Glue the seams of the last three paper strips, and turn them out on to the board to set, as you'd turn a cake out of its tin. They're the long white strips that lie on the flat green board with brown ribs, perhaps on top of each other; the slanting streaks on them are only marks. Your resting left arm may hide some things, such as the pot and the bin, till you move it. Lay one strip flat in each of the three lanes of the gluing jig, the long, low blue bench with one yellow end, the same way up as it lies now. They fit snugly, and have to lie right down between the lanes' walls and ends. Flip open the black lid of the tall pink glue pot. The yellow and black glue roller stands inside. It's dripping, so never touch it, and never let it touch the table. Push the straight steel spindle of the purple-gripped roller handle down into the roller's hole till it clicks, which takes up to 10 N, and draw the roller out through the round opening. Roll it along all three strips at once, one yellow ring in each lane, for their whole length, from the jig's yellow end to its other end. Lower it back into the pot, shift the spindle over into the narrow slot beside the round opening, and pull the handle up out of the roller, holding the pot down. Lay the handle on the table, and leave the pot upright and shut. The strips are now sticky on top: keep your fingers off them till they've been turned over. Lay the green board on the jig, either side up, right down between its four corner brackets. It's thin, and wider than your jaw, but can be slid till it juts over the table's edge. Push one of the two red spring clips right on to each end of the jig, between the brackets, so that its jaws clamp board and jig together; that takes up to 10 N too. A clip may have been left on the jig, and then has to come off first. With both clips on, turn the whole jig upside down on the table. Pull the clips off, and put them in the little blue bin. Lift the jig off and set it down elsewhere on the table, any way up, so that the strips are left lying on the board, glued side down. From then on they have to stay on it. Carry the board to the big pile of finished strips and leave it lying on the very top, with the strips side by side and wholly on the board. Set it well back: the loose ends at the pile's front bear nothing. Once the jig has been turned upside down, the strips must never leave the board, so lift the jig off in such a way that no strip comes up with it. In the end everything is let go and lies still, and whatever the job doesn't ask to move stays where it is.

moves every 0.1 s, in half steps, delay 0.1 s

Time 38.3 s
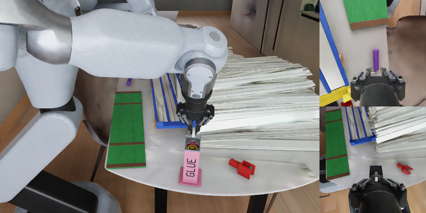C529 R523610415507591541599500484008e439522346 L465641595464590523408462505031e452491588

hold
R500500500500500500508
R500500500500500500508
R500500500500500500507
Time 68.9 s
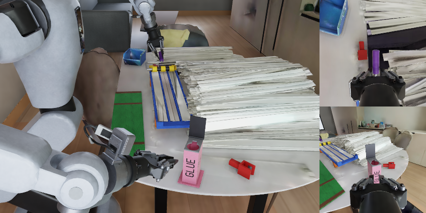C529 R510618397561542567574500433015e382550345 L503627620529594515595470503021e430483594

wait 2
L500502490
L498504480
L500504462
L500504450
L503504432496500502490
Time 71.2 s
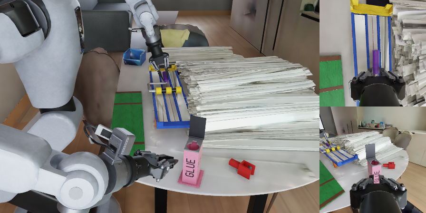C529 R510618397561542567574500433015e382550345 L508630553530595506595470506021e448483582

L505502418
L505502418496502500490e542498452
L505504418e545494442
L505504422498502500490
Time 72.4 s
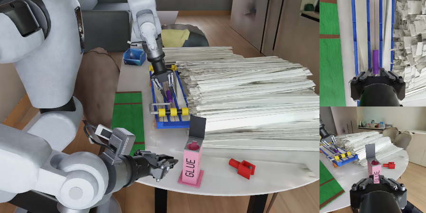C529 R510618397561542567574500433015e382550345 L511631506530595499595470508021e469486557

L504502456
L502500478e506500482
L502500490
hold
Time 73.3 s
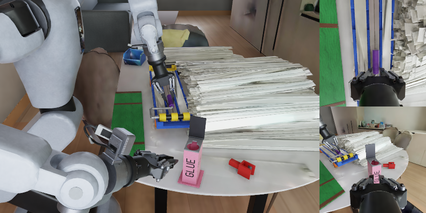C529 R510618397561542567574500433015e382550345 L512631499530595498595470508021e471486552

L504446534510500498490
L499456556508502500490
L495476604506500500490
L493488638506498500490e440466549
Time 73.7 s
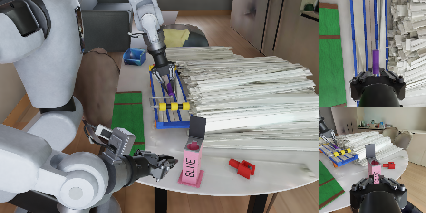C529 R510618397561542567574500433015e382550345 L512622509530595503595470506021e463479555

L483496658506498502490e434466547
L485494662508498500490
L483496666508496500490
L483496662506496500490
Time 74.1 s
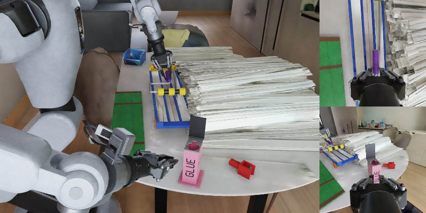C529 R510618397561542567574500433015e382550345 L510621539530595507595470504021e450473566

L483494664506496502490
L485494664506496502490
L489492666506496498490
L489494666506496498490
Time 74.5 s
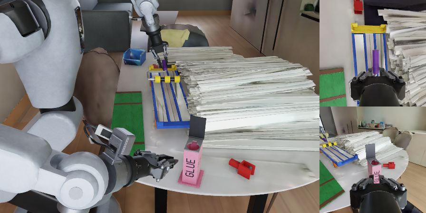C529 R510618397561542567574500433015e382550345 L507620571529595511596470503021e439472576

L487494664506496500490
L489492664506498500490
L491496642506498500490
L493500620506496500490
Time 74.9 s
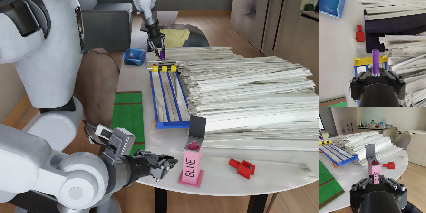C529 R510618397561542567574500433015e382550345 L504619603529595514596471502021e432473582

L493518582
L493534560
L494536532e524522512
L498528518e522516506
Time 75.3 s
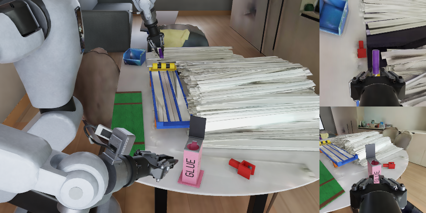C529 R510618397561542567574500433015e382550345 L503623618529594516595470503021e433477586

L498522508
L500518502
L502510500
L502504498
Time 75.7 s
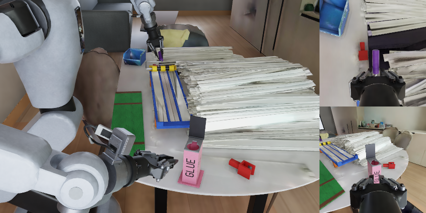C529 R510618397561542567574500433015e382550345 L503627620528594517596471503021e436480587

hold
hold
hold
L502504490502502500490
L502506482
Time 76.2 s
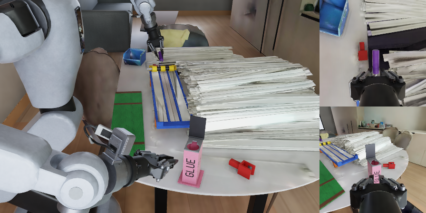C529 R510618397561542567574500433015e382550345 L503627620529594517595470503021e436480587

L502506466
L502506456
L503506442496502500490
L501504436
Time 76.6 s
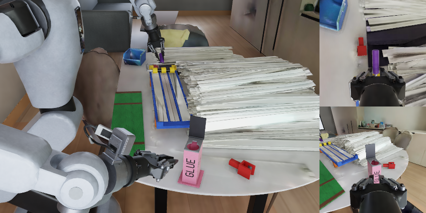C529 R510618397561542567574500433015e382550345 L504628614529594517595470502021e438479586

L501504434
L503504434496500500490
L503504434
L503504436
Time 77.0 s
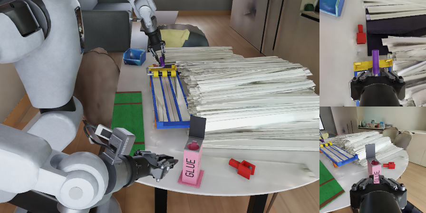C529 R510618397561542567574500433015e382550345 L505628601530594516595470503021e439478584

L503504434498502500490
L503506434
L501506434496502502490
L501504434
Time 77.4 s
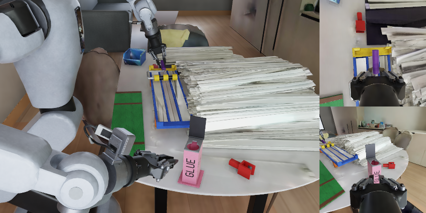C529 R510618397561542567574500433015e382550345 L506629589530594514595469503021e441478582

L503504438e520496478
L505504436496500500490e522496478
L503504436
L503504438
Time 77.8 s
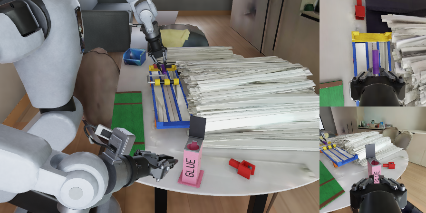C529 R510618397561542567574500433015e382550345 L507629576529595512595470504021e445477579

L503504434498502500490
L503504434
L501504436496502500490
L503504434
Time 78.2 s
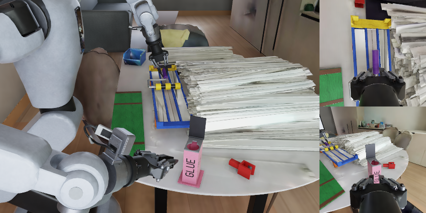C529 R510618397561542567574500433015e382550345 L508630564530595511595469504021e449478576

L503504438
L503504436498502500490
L501504436
L501506436496502502490
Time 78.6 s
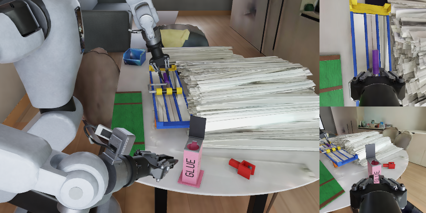C529 R510618397561542567574500433015e382550345 L508630552530595510595469504021e453479573

L503506434
L505504438
L505504436498500500490
L503504436e528500458
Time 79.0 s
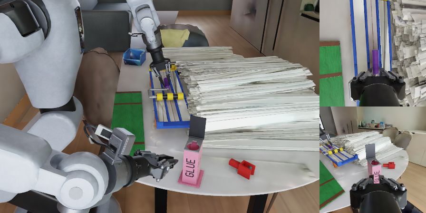C529 R510618397561542567574500433015e382550345 L509631539530595508595470505021e458481568

L505504438498502500490e526498452
L505504438
L505504438496500500490
L503504436
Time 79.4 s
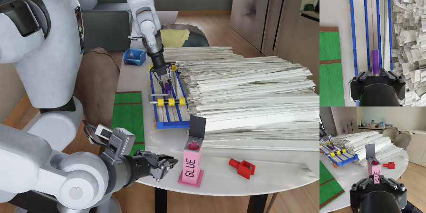C529 R510618397561542567574500433015e382550345 L510632527530595507595470505021e464481560

L505502438
L505502436498502500490
L507504436
L507504438498502500490
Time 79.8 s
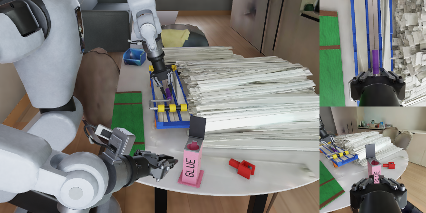C529 R510618397561542567574500433015e382550345 L511632514530595505595470506021e468484555

L505502436496502500490
L505502438
L504502450
L504502460
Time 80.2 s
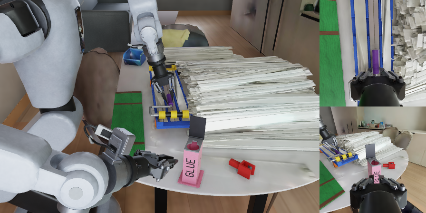C529 R510618397561542567574500433015e382550345 L511633502530595503595470506021e472486549

L502502480
L502500492
hold
hold
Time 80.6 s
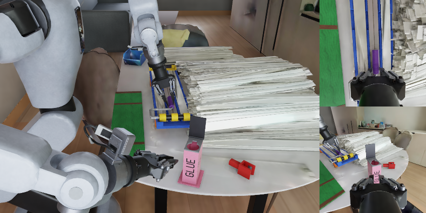C529 R510618397561542567574500433015e382550345 L512633499530595503595470505021e473486546

L498474500
L496448500
L492424488492492504490
L484416478486486508490
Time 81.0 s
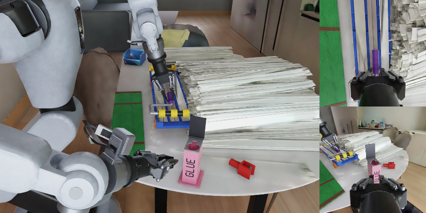C529 R510618397561542567574500433015e382550345 L511626499528596503596472507021e469483548

L476430454472476518490
L465450436462466528490e472486536
L465462430458462532490e484496532
L469464432460460532490
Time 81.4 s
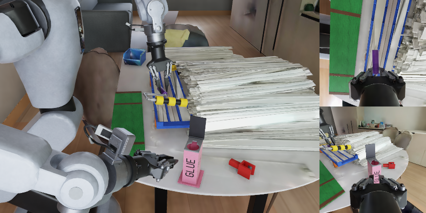C529 R510618397561542567574500433015e382550345 L503614488513598486595492530021e462478556

L467468434460460534490
L463468428458462534490
L465470426458460534490e502520534
L465470424458460534490e506524530
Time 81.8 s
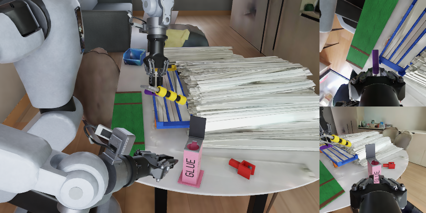C529 R510618397561542567574500433015e382550345 L496607473497591458580528554021e462482565

L465474424460460534490
L467476418460460536490
L469476408458462536490
L473476404458462534490
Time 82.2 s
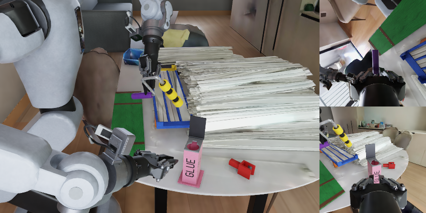C529 R510618397561542567574500433015e382550345 L490601455494572431550562560021e465490570

L475476394458462536490
L477476386458464536490e558596497
L487480382460466534490e564608481
L495482380462468534490
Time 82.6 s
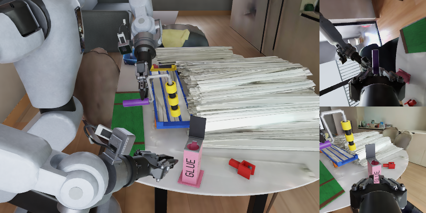C529 R510618397561542567574500433015e382550345 L488596433503547412516587546021e475505571

L521492402474480522490
L547504424486490512490
L570512445494492504490
L568520455e520550470
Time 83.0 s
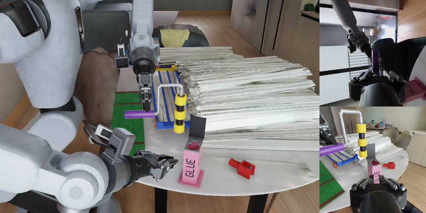C529 R510618397561542567574500433015e382550345 L493595415509533406498594533021e484521562

L546530476e514552486
L526538492
L506526498
L502510500
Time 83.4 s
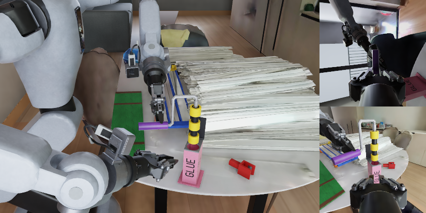C529 R510618397561542567574500433015e382550345 L501601411510532406497595532021e487529558

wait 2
L500502496
L500506496498498500490
L500508496498496500490
L500510496498496500490e500530506
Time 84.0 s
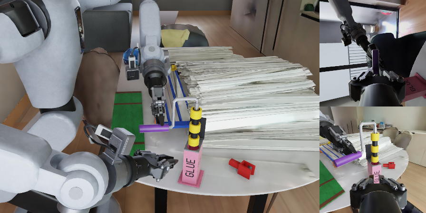C529 R510618397561542567574500433015e382550345 L502602410512532406497595532021e488531558

L496506496e500530510
L500506500
L502504500
L502506500
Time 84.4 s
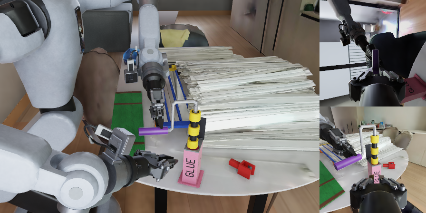C529 R510618397561542567574500433015e382550345 L501604410512531406496595531021e488535559

L502508500
L500508500e498520508
L500510500e498522508
L502506502
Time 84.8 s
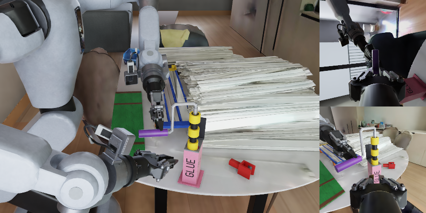C529 R510618397561542567574500433015e382550345 L501605409512531406497595531021e488537559

L502506502
L502508500
L502508500
L502508500
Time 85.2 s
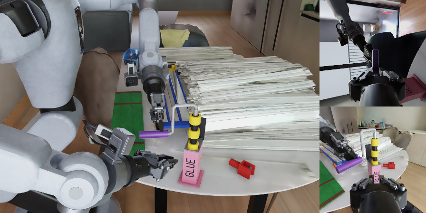C529 R510618397561542567574500433015e382550345 L501606410513531406496595531021e487539559

L500508500
L500512500
L498512500
L498508500
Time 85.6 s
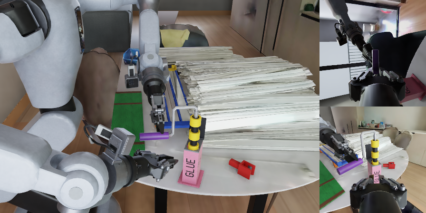C529 R510618397561542567574500433015e382550345 L501608410513531406496595531021e488540559

L498508500
L500510500
L500512500
L500510500
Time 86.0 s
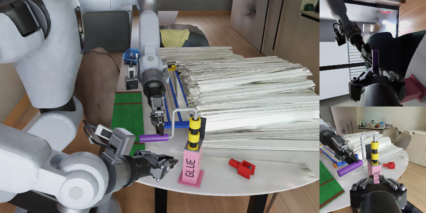C529 R510618397561542567574500433015e382550345 L501610410513531406496595531021e488541559

L498508500
L498508500
L500510500
L500510500
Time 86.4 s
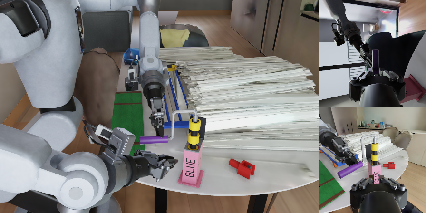C529 R510618397561542567574500433015e382550345 L501611410513531406496595531021e488541558

L500510500
L498508500
L498508500
L498510500
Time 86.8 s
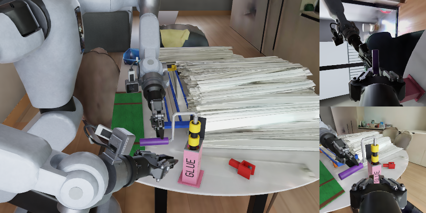C529 R510618397561542567574500433015e382550345 L501612410513531406496595531021e488542558

L500510500
L500512500
L500508498
L498508500
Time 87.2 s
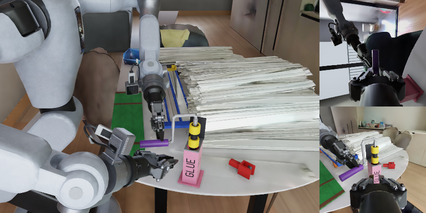C529 R510618397561542567574500433015e382550345 L501614410513531406496595531021e488543558

L500508500
L500512500
L500512500
L498508500
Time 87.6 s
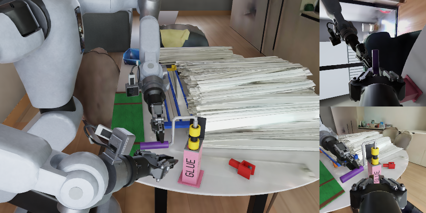C529 R510618397561542567574500433015e382550345 L502616410513531406496595531021e488544557

L498508500
L498508500
L498512500
L500512500
